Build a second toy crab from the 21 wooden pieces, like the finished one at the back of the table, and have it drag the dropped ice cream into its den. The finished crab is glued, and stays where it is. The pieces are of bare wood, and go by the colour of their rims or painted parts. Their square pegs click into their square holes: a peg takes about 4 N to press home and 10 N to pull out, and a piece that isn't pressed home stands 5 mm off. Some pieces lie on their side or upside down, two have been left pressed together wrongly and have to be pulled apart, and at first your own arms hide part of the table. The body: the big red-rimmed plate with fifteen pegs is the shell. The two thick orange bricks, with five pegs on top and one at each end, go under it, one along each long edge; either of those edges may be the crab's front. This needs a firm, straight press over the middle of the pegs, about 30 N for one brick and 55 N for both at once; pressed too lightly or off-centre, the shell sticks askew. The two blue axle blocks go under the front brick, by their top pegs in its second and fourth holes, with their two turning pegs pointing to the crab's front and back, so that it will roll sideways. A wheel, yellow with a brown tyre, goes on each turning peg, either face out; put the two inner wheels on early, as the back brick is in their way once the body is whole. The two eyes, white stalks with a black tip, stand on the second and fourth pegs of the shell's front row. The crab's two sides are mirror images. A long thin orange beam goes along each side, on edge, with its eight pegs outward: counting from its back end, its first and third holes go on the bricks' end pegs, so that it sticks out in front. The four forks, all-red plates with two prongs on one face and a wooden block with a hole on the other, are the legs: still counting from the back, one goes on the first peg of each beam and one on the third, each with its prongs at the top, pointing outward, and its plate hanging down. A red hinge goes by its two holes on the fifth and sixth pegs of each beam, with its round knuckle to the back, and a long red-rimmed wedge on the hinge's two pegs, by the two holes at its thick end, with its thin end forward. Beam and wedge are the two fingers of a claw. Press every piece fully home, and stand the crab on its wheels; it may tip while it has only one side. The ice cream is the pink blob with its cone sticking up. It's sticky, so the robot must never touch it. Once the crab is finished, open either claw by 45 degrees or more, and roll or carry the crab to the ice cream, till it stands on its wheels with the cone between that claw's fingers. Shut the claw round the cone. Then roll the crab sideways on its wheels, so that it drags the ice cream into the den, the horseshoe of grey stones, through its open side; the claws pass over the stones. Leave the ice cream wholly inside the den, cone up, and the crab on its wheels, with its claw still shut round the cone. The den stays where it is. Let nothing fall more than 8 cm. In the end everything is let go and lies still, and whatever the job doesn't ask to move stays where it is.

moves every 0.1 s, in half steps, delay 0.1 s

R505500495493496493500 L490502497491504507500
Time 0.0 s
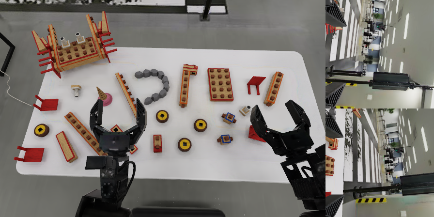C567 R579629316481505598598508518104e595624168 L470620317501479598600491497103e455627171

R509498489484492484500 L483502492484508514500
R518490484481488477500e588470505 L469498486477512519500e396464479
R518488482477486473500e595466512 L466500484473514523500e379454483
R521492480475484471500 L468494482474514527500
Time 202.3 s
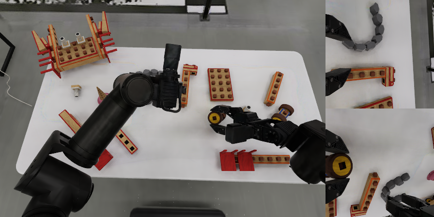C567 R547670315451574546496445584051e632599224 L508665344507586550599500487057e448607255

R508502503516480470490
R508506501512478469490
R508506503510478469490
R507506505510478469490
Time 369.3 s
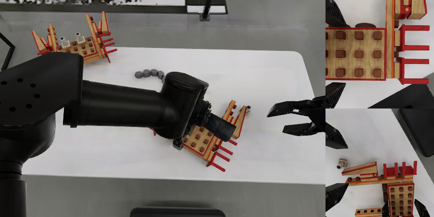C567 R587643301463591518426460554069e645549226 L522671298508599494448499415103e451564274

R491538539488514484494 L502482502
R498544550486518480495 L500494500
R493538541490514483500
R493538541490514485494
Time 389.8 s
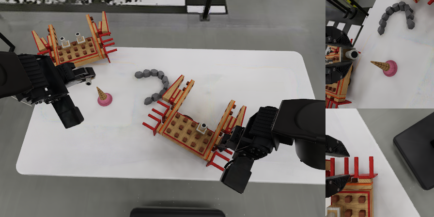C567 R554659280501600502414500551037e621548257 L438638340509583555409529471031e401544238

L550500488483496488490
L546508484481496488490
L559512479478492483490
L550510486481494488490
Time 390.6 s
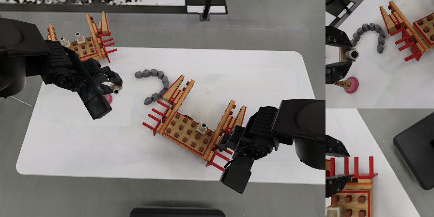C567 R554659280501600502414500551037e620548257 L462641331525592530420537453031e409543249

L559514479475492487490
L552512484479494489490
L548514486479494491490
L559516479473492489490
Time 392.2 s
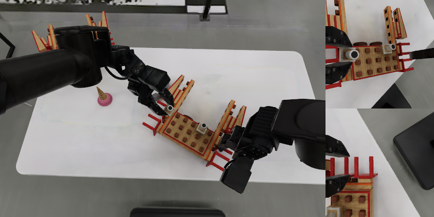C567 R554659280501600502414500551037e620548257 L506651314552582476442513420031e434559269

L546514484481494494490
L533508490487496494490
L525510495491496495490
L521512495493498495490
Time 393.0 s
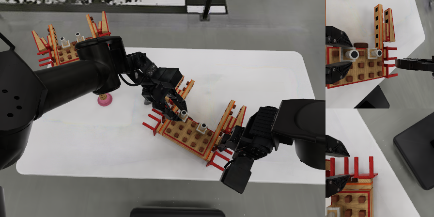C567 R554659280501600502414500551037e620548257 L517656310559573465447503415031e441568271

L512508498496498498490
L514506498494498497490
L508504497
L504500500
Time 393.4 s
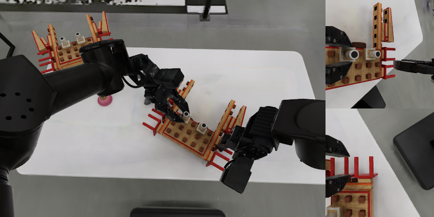C567 R554659280501600502414500551037e620548257 L519657309560571464448500415031e443570271

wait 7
L502502498
L502502496502498498490
L502504496
L497506496
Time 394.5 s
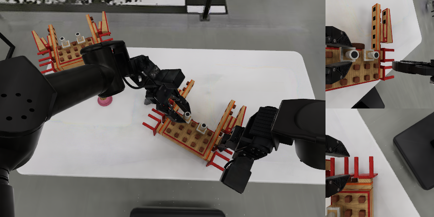C567 R554659280501600502414500551037e620548257 L520657309561571464449501414031e443571271

L496508500
L496508500
L496510500
L498510498
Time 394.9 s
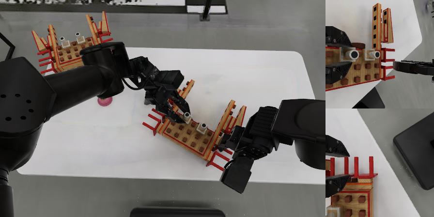C567 R554659280501600502414500551037e620548257 L520658309561571465449502414031e442571271

L500510498
L500510500
L500508500
L500504500
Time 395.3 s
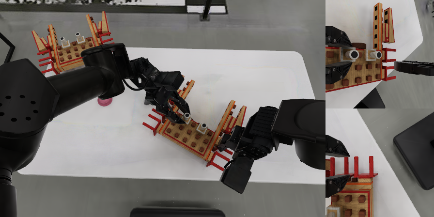C567 R554659280501600502414500551037e620548257 L520659309561571465449502414031e443572271

hold
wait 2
L500500498500500500514
L500500500500500500507
L498500500500500502505
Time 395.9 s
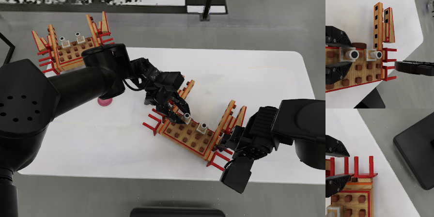C567 R554659280501600502414500551037e620548257 L520660309561571465449501414034e443572271

hold
hold
hold
hold
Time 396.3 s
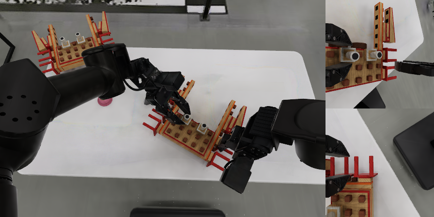C567 R554659280501600502414500551037e620548257 L520660309561571465449501414037e443572271

hold
R482482516500500500489 L491490505
R462466531500500500489 L480478512
R452456544502500502492 L476472517
R452462546 L463478509
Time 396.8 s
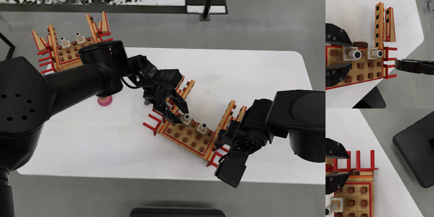C567 R549655283501600501414500551029e617547259 L517657310560571464448500414037e441571271

R450468548 L447484501
R445472550 L436488496
R464480534 L458492495
R461490535500500500481 L455500490
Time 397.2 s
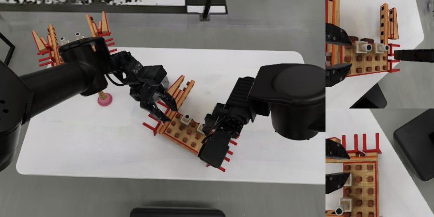C567 R539649292500600501414500551028e609546264 L507654310561571465449501414037e435568269

R453496540498500500481 L442506481
R443494549500500502486e449524524 L426512479
R461496535e468520514 L452506484
R464498534500502502492 L454506484
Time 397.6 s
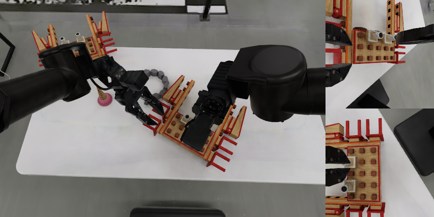C567 R530647300500600501414500551008e600548268 L496656307560571465449501414037e428568265

R459498537498500500493 L446506481
R457498539 L438508482
R464498532 L452508484
R480498518 L473506491
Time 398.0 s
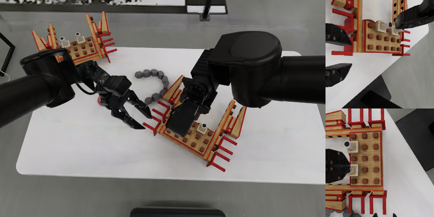C567 R522647307500600500414500551000e593551270 L485656304561571465449501414037e423568262

R493500507e500516502 L477506491
Re508516499 L475504491
L473506491
L479506493
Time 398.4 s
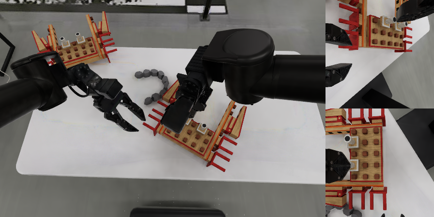C567 R520647308500600500414500550000e591553271 L480657302561571465449501414037e420568260

R504498502 L483506494
L483506494
L483506494
L483506494
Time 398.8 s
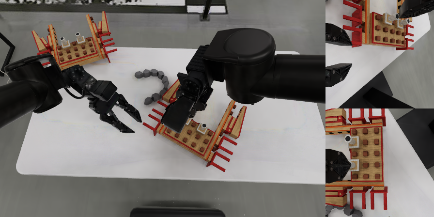C567 R521647309500600500414500551000e591553271 L477657301561571465449501414037e419569259

L487504494
Re506512499 L492504497
Re506512499 L496502498
R496502498
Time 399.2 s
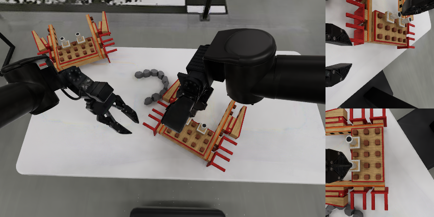C567 R521647309500600500414500551000e591554271 L475658300561571465449501414037e418569258

hold
hold
hold
hold
hold
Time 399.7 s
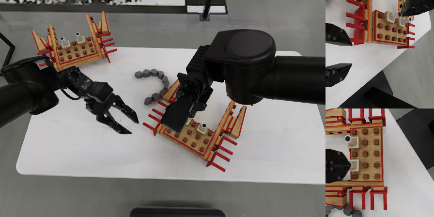C567 R521647309500600500414500551000e591555271 L475658300561571465449501414037e418569258

hold
hold
R502512500
R502524500
R504526499
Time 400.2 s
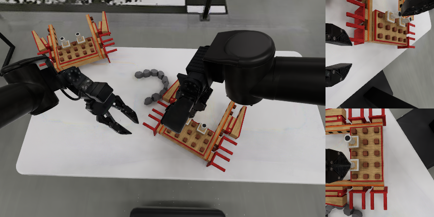C567 R521648309500600500414500551000e591555271 L475658300561571465449501414037e418569258

R505520495
R503516492
R505518491
R505520489e502522498
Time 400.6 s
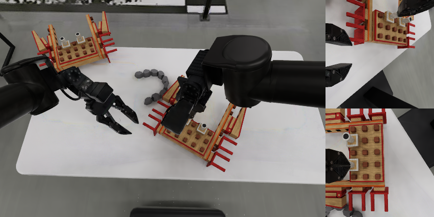C567 R521650309499600501414499551000e591557271 L475658300561571465449501414037e418569258

R506520487496500498500e502524498
R503518488
R503516488
R503500492
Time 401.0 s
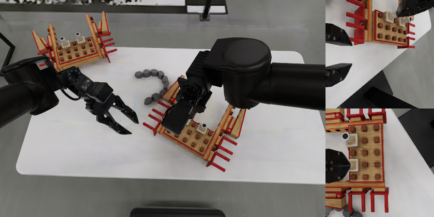C567 R521651309500600501414499551000e592559270 L475658300561571465449501414037e418569258

R501482494498500500500
R499460496
R498440504
R498460504
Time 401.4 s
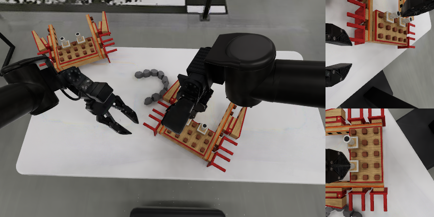C567 R521646308500600500414500551000e592557270 L475658300561571465449501414037e418569258

R498484502
hold
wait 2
R529506494 L510498501498492504505
R558514491 L520496502497486510505
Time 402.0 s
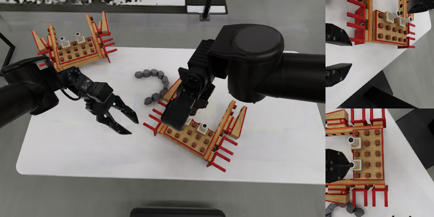C567 R522643308500600500414500551000e594555270 L475658300561571465450500413037e418568258

R553514495 L520490504499490508500
R551514492 L522486503499488508510
R560514489 L524492503497482512509
R576518489 L530486504496482514507
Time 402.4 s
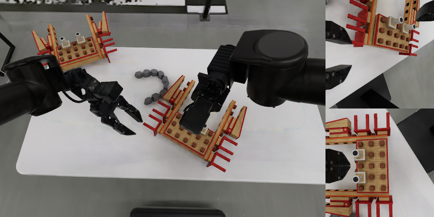C567 R532645307500600500414500551000e603555267 L479658300559575470460495409045e415563257

R551514492 L522488503499488508500
R551514492 L522488503499488508510
R560516489 L524492503497482512510
R574520489e557516467 L532486504496482514507
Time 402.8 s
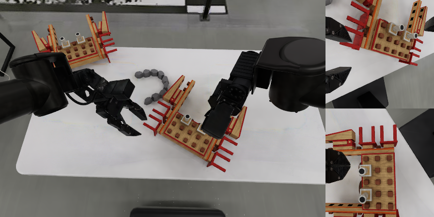C567 R544648305500600500414500551000e612555263 L483657301556579474471490405054e415557257

R551514492e541516475 L522488503499488510500
R548516490 L522488503499488510509
R558516489 L524492503497482512509
R574522487 L532488502496484514507
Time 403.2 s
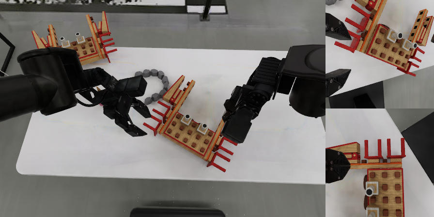C567 R556651304500600500414500551000e620557258 L488656301552583479484485402063e416552257

R552518490 L524488503499488510500
R550516490 L526486505499488508500
R560518489 L526490505499482512500
R574522489 L533486506499482512500
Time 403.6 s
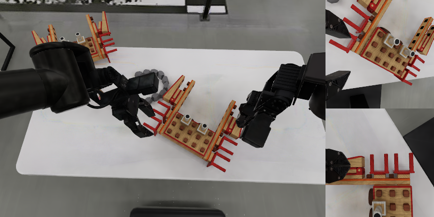C567 R568654302500600500414499551000e627558252 L492655301547586482497481402067e419548259

R553516493 L526486505499490508500
R553516493e528512469 L528488505499484510500
R562518490e531514464 L537486507498472516500
R551516492 L534484504500482512500
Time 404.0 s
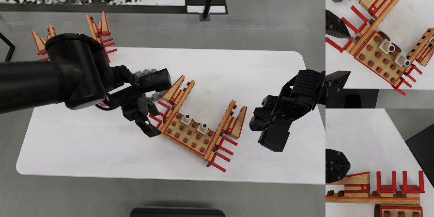C567 R580657300500600500414500551000e633559246 L497654301542590487513479403067e424545262

R518506498 L535484506500482512500
L539486507500470516500
L551480508502468516527
L547480508502466514527
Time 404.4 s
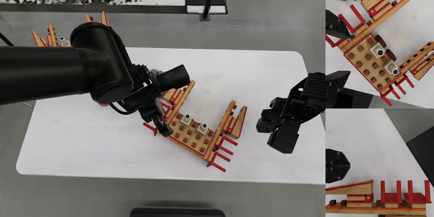C567 R584659300500600500414500551000e635560243 L505652302534594493534481408070e432542266

L547482508502464514521
L547484508502466514507
L547488508504466513500
L547490508506464513500
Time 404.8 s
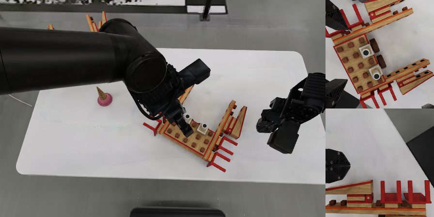C567 R584659300500600500414500551000e635560243 L514649302524597502559487420094e442540270

L547492508507464511510
L545494508507464511509
L535504506507468511508
L530512506505476509500
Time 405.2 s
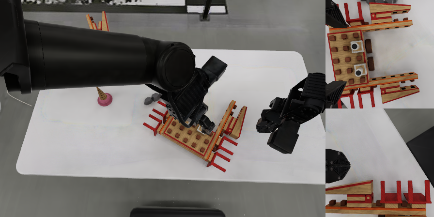C567 R584659300500600500414500551000e635560244 L523648304514598511579496438101e451539272

L522516501503482504500e517526508
L514512500502488502500e503528506
L513510496
L506510501
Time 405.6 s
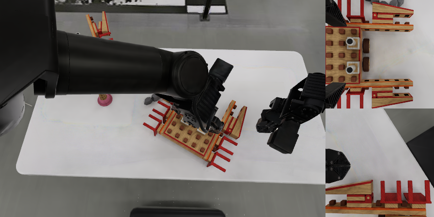C567 R584659300500600500414500551000e635560244 L527651304509598515585500448103e455542273

L504512502
L504514500
L502516500e496528503
L500514500e492530503
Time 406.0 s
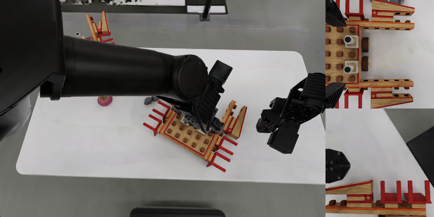C567 R584659300500600500414500551000e635560244 L527653304509598515585500448103e455545274

L504508499
L504500500
L502496502
L502496502
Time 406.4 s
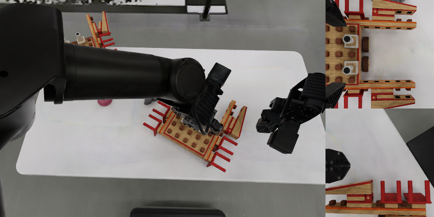C567 R584659300500600500414500551000e635560244 L527655304510598515585499448103e454548274

L502496502
L502496502
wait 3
L503512504502500502500
L505524507
L504536502
L500538500
L500526498e498532502
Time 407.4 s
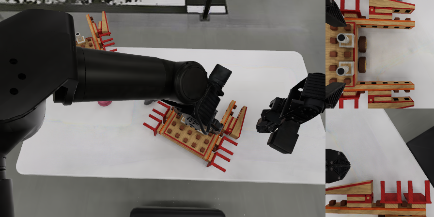C567 R584659300500600500414500551000e635560244 L528659305509598516585501448103e456551275

L500522498e496534501
L504522500
L502520500
L502518498
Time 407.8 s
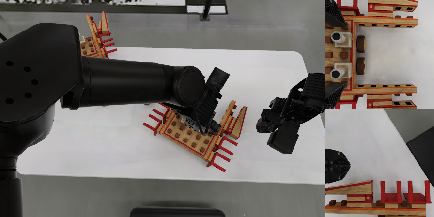C567 R584659300500600500414500551000e635560244 L528663306509598516586501448103e456555275

L500518498
L500520498e498526500
L502520498e498530500
L502514496498498500460
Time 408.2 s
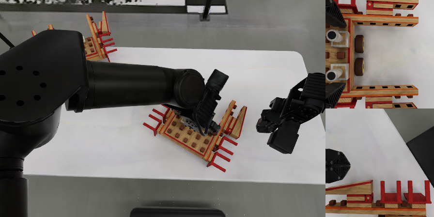C567 R584659300500600500414500551000e635560244 L528666307508598516585501448103e456558275

L500504498500498500460
L500502498500500500460
L500504498500500500460
L500504498500500500460
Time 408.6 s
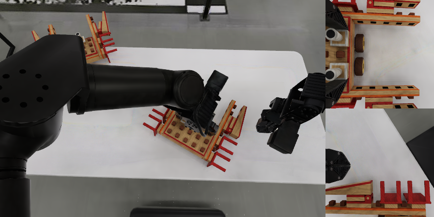C567 R584659300500600500414500551000e635560244 L529666306508598516586501449094e456560275

L500504498500500500460
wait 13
R495504528502500500517
R487508557502500500517
R484508566500500500515
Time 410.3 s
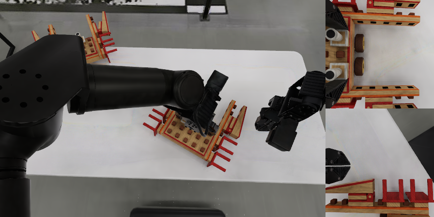C567 R583660303500600500414500551007e633560246 L529666306508598516586501449094e456560275

R488504547500500502506
R491502539500500502519
R493504537500502500518
R489502537502502500513
